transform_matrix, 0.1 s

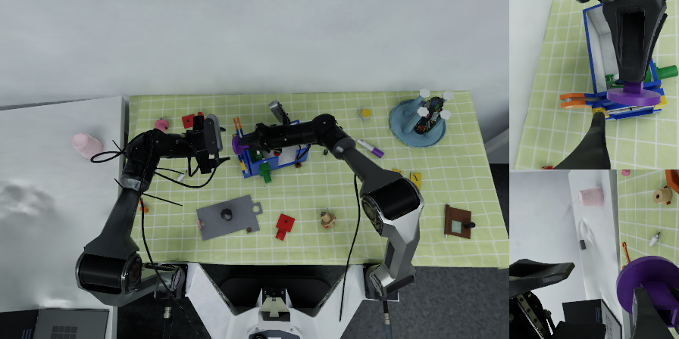R 357 67 196, 2 93 -38, -8 -37 -92, 18. L 332 128 242, 31 -58 -76, -95 -13 -29, 70. Camera -4 -1 999, 33 5 -94, 0 -100 -6
right matrix: 0.997 -0.080 0.015 0.357 -0.044 -0.375 0.926 0.067 -0.069 -0.924 -0.377 0.196; gripper: 0.018
left matrix: -0.071 -0.948 0.310 0.332 -0.807 -0.129 -0.577 0.128 0.587 -0.291 -0.756 0.242; gripper: 0.070

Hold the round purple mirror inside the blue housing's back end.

right matrix: 0.998 -0.064 0.011 0.355 -0.034 -0.363 0.931 0.070 -0.055 -0.929 -0.365 0.203; gripper: 0.004
left matrix: -0.071 -0.947 0.312 0.332 -0.806 -0.130 -0.578 0.128 0.588 -0.293 -0.754 0.242
